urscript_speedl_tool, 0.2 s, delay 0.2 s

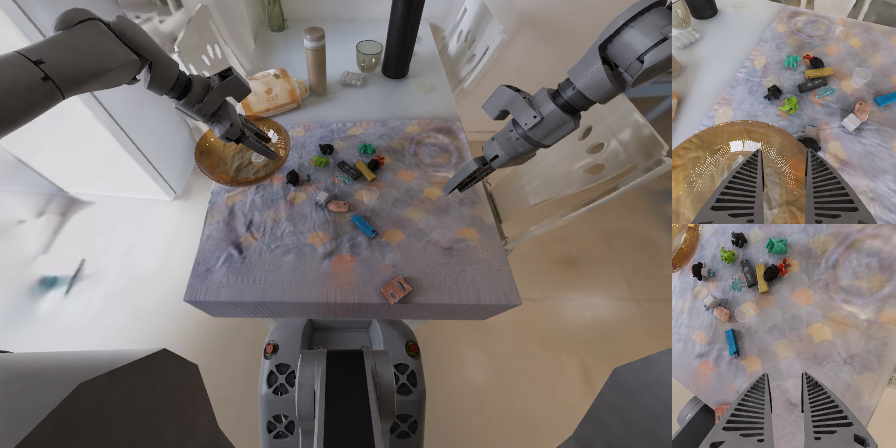R 277 492 386, -35 94 3, 86 31 40, 43. L -177 525 547, 50 84 21, 39 0 -92, 57. Base. Head 0 60. Camera 633, 0 86 51, 100 0 0

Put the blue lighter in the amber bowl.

speedl(in_tool([0.000, 0.000, 0.000, 0.00, 0.00, 0.00]), a=5) # right
rq_move(161) # right
speedl(in_tool([0.152, 0.195, 0.100, -0.46, -0.50, 1.00]), a=5) # left
rq_move(133) # left
set_base([0.000, 0.000, 0.00])
set_head([0.00, 0.00])
